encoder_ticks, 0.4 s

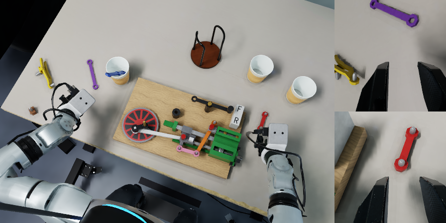R joints -65 -67 79 24 84 16 8, 399 -211 49, 69 28 -67, 38 -92 1, 28. L joints 10 79 -4 -23 -50 40 19, 256 342 65, 69 28 -66, -19 -81 -55, 28. Camera 61 -52 944, 30 14 -94, 43 -90 0
1308,1283,2950,2323,3004,2235,2141,28,2156,2950,2002,1792,1475,2502,2262,28

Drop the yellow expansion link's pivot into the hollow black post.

1308,1283,2950,2323,3004,2235,2141,28,1829,2815,1787,2037,1560,2781,2425,28
